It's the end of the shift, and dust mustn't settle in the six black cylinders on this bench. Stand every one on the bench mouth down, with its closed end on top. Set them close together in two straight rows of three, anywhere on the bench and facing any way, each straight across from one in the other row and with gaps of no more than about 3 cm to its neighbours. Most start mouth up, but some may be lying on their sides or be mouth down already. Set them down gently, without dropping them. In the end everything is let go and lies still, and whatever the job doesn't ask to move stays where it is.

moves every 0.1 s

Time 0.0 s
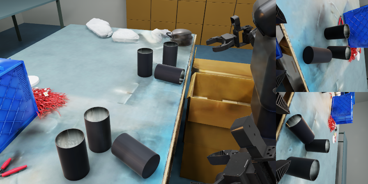C532 R593622561405528488488501599095e693634500 L535623349435559549560500580095e650614327

R498499500e499500501
R494498501499500502500e497502503
R486495502499500504500e494504506
R479493504498501506500e491506509
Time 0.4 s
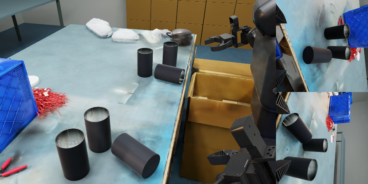C532 R590621561404525489489502599095e691635502 L535623349435559549560500580095e650614327

R473491504496501507500e488507512
R468489504495501508500e485508515
R463487504495501509500e482509518
R458486503494501509500e480509520
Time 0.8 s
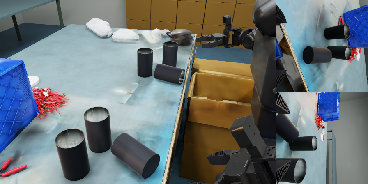C532 R578616563401514490491507599095e686637507 L535623349435559549560500580095e650614327

R454485502492501509500e477508522
R452484500491500509500e475508523
R450485498491500507500e472507524
R448485496491501505500e470505526
